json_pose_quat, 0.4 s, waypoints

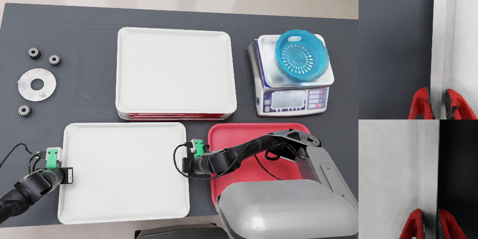R 268 47 54, 8 27 -96, -3 -96 -27, 8. L 277 484 54, 27 -1 -96, -2 -100 0, 10. Camera 183 206 1010, 27 -14 -95, -7 -99 13
{"right": {"position": [0.268, 0.047, 0.054], "rotation": [0.135, -0.990, 0.019, -0.037], "gripper": 0.008}, "left": {"position": [0.277, 0.484, 0.054], "rotation": [0.002, 0.990, -0.011, 0.138], "gripper": 0.010}}

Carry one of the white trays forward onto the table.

{"right": {"position": [0.266, 0.048, 0.042], "rotation": [0.138, -0.990, 0.019, -0.035], "gripper": 0.000}, "left": {"position": [0.275, 0.484, 0.042], "rotation": [0.004, 0.990, -0.014, 0.139], "gripper": 0.000}}
